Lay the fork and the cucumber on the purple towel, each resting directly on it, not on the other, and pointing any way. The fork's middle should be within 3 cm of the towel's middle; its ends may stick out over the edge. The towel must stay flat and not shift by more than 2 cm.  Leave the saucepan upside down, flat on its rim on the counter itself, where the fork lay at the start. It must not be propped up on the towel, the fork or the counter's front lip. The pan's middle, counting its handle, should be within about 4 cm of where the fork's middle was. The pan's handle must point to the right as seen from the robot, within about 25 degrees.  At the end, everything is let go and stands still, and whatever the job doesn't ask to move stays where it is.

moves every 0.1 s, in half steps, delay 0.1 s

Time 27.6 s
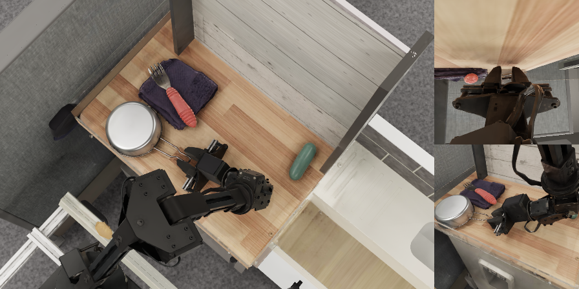C575 R485757311427551545447498415014

R501494496
R500496497
R501496499
R501496499
R500494497
R500494497
R501496499
R501496499
R501494499
R501494499
R501494499
R501494499500502500517
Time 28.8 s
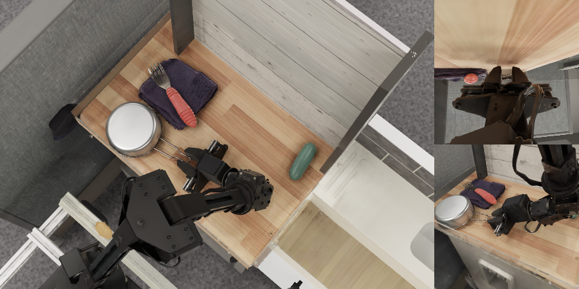C575 R485757311427552544447498415014

R501494499500502500517
R500496500501502501514
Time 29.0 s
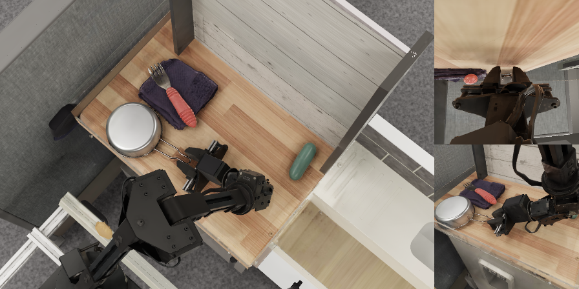C575 R485757311427552544447498415022

R500494500
R501486499
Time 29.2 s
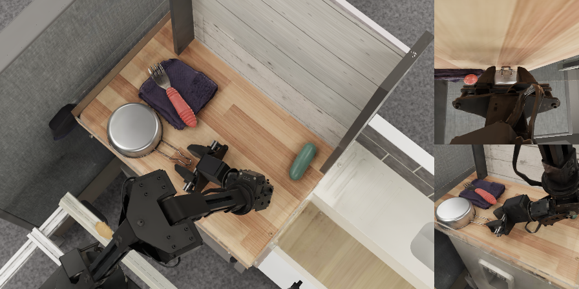C575 R485757311427552544447498415029

R503476497
R511452494497506500508
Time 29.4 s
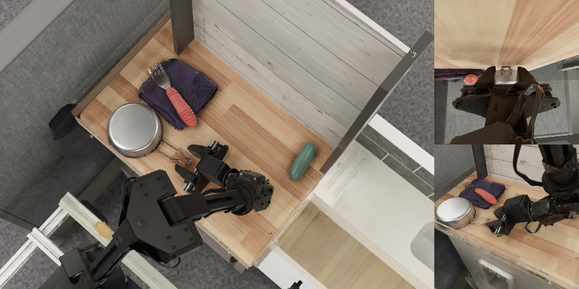C575 R485757310427553544447498415029

R520432494496512499508
R540430495486532489500
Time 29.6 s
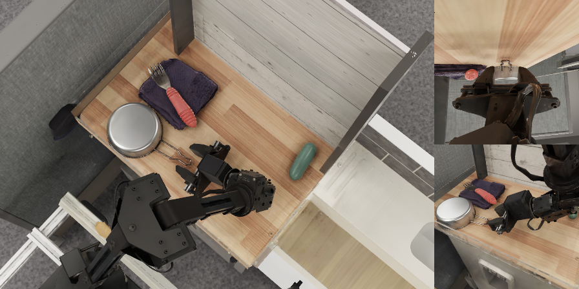C575 R486753310428554544446497416034

R557438498478550480500
R572446499469566471500
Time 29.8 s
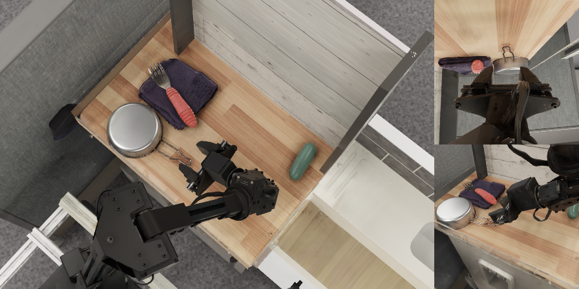C575 R491746309440562550432492427037

R578452499463574469500
R578456499462574470500
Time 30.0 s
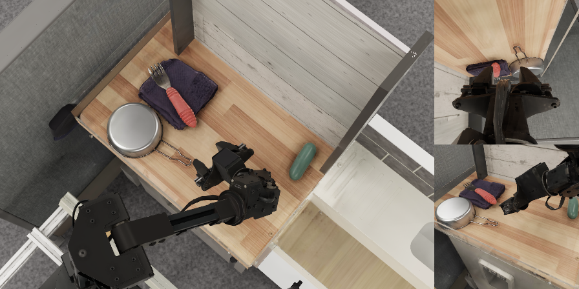C575 R497744309455573552418490443037

R576462501462574476500
R575474502459572487500
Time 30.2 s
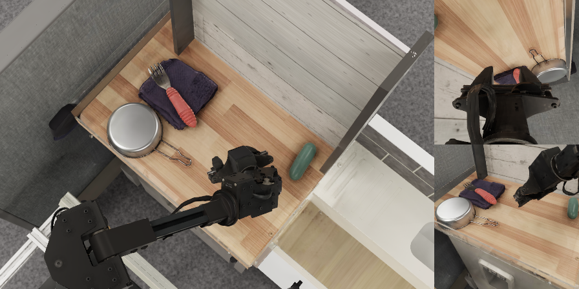C575 R507742307477585548405491471037

R571484506456568495500
R571496509455568503500
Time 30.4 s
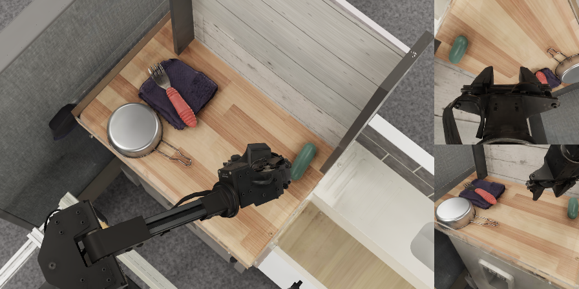C575 R515739306493593537400493499037

R571508509455570508500
R555526510462558512500
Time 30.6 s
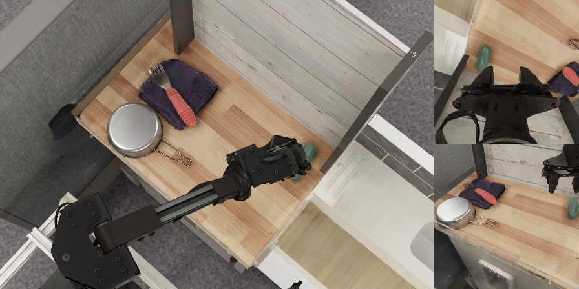C575 R524739306503598521404497527037

R545538509467546512500
R525538509480530511500
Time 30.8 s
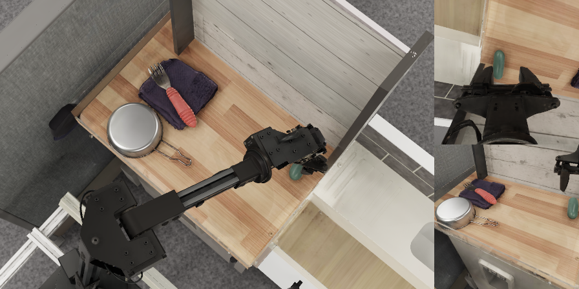C575 R530741306503600508411499546037

R511532509490516510500
R499516507496506507500
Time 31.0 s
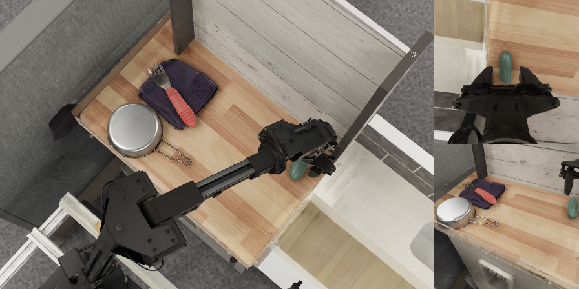C575 R533746306500600502416500554037

R494506506
R493500504
